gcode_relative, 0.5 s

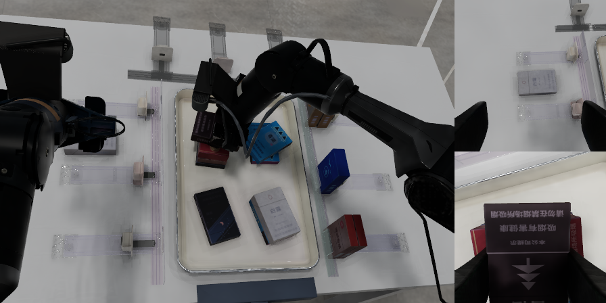R 373 43 71, 7 23 -97, 97 -25 1, 51. L 279 284 259, 63 -3 -77, -4 -100 0, 72. Camera -8 199 719, 45 -23 -87, -9 -97 21

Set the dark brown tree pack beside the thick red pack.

T1 G91 G1 X0.3 Y0.2 Z0.2 A0.0 B0.0 C0.0 S46.5
T2 G91 G1 X0.0 Y0.0 Z0.0 A0.0 B0.0 C0.0 S71.0
